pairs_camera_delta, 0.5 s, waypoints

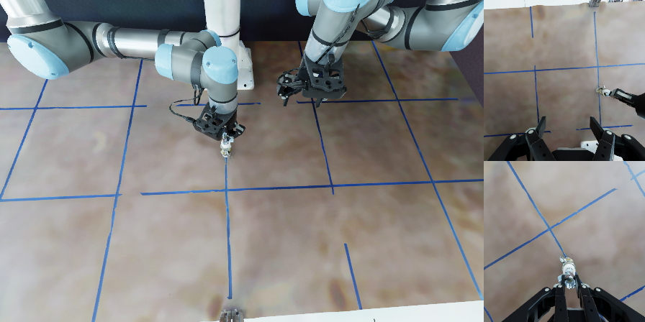R -56 -87 769, -3 42 91, -88 -44 17, 24. L 165 -159 634, -4 42 91, -100 -4 -3, 88. Camera 805, 4 -42 -91

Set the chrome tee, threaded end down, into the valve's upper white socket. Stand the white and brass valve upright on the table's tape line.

R: position x=-2 y=+2 z=+5 rotation rx=+0.0 ry=+0.2 rz=+0.9 grip=-24 | L: position x=-1 y=+0 z=+0 rotation rx=+0.1 ry=+0.0 rz=+0.1 grip=+1
